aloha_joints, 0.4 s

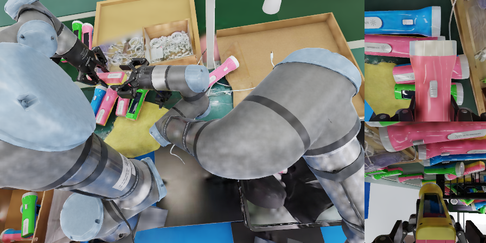R joints -31 -140 -92 34 118 171, 421 404 167, 1 96 -26, -100 1 0, 80. L joints -45 -92 -114 -76 78 -44, 421 456 146, 0 -30 -95, 100 0 0, 42. Camera 77 -1 776, 35 21 -91, 26 -96 -12
[-0.789, -1.610, -1.996, -1.334, 1.357, -0.763, 0.48, -0.532, -2.439, -1.600, 0.598, 2.067, 2.987, 0.92]

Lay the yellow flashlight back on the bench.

[-0.771, -1.607, -2.003, -1.331, 1.386, -0.617, 0.16, -0.584, -2.349, -1.742, 0.642, 2.117, 2.969, 1.00]
